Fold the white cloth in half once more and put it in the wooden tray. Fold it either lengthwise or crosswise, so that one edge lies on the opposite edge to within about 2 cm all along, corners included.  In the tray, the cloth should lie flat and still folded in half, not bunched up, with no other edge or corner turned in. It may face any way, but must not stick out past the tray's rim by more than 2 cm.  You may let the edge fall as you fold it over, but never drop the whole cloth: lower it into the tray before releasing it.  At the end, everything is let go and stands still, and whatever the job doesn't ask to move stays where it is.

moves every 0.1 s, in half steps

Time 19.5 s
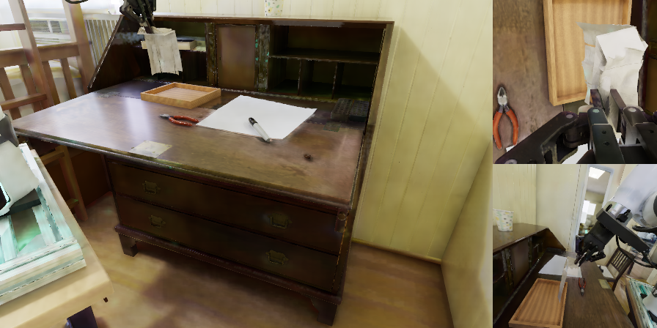C528 R431521491517591537541459581009e356421377

hold
hold
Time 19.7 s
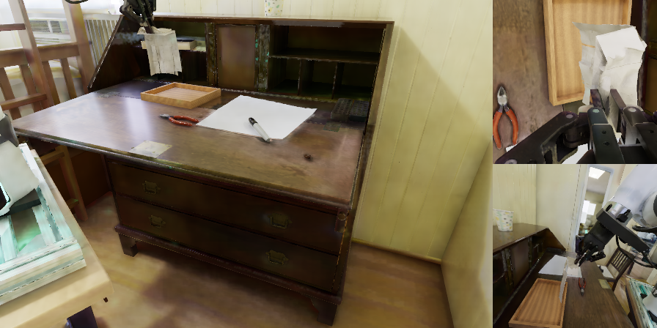C528 R431521491517591537541459582009e356421377

hold
hold
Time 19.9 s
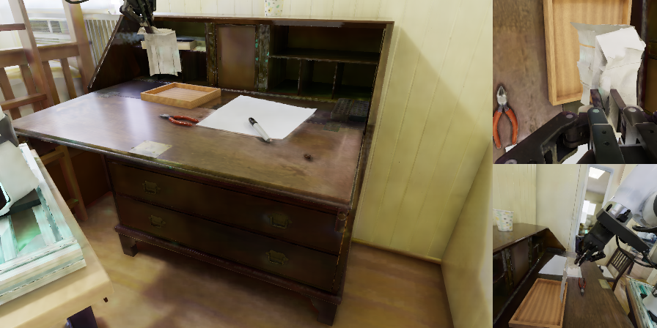C528 R431521491518591537541459582009e356421377

hold
hold
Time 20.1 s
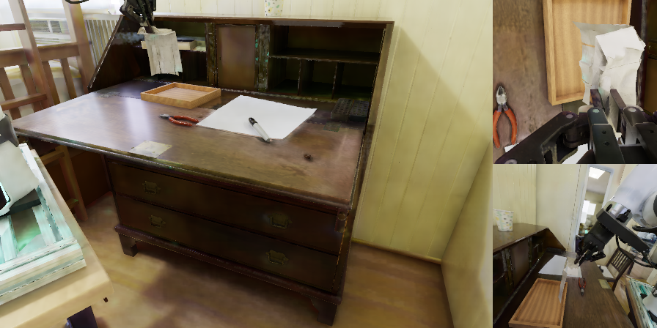C528 R431521491518591537541459582009e356421377

hold
hold
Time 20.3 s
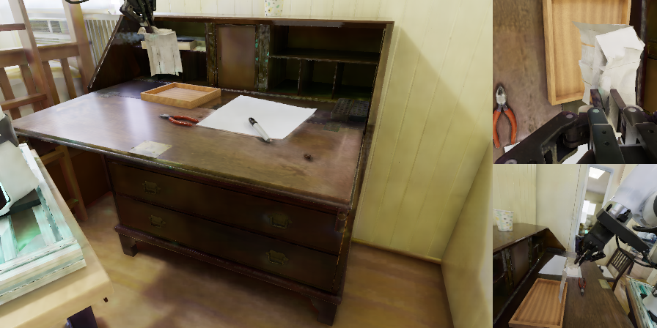C528 R431521491518591537540459582009e356421377

hold
hold
